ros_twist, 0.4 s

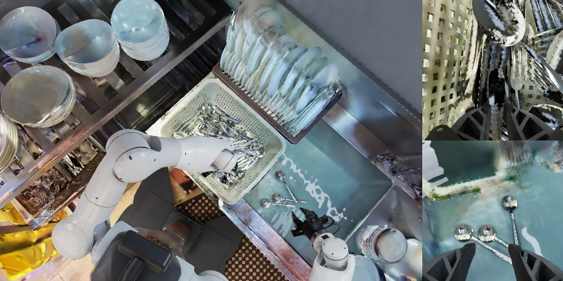R 353 -427 181, 38 45 -81, 77 -64 0, 36. L 378 -26 208, 1 11 -99, 99 -16 -1, 10. Camera 233 -88 1367, 19 9 -98, 45 -89 0

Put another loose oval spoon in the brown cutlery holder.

right_twist: {linear: {x: 0.000, y: 0.000, z: 0.000}, angular: {x: 0.00, y: 0.00, z: 0.00}}
right_gripper: {position: 0.037}
left_twist: {linear: {x: 0.003, y: 0.004, z: 0.106}, angular: {x: 0.00, y: 0.00, z: 0.01}}
left_gripper: {position: 0.000}
